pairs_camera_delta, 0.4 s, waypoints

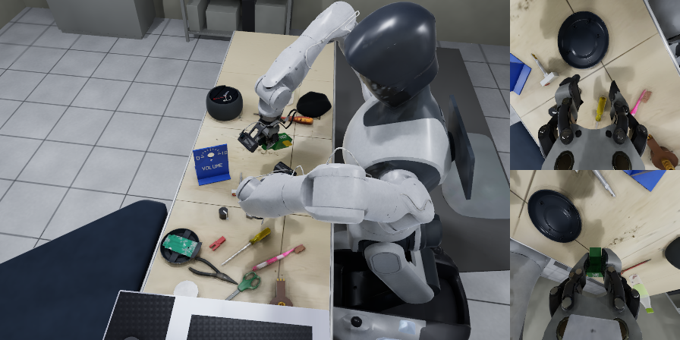R 41 -91 1342, -6 62 78, -64 -62 45, 21. L 71 109 1244, 26 15 95, 77 56 -30, 50. Camera 1122, 1 -65 -76

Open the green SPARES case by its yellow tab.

R: position x=+0 y=+0 z=+0 rotation rx=-1.8 ry=+17.1 rz=+21.5 grip=-21 | L: position x=-3 y=-58 z=+25 rotation rx=+7.3 ry=+2.5 rz=+1.8 grip=+1
